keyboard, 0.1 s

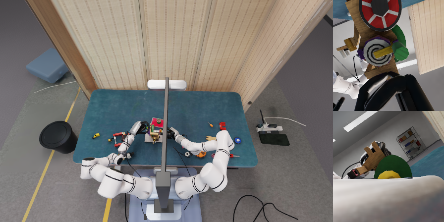R -34 1158 562, -94 -25 23, 5 57 82, 39, tips -26 93 125, -43 124 148, -35 73 84, -48 74 69, -61 80 56. L -113 1110 569, 100 -9 -3, 1 -31 95, 0, tips 22 96 104, 51 104 132, 44 73 82, 57 75 69, 70 80 55. Camera 1303, 1 84 54, 100 -1 0

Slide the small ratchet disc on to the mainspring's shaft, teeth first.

R> a3 x39
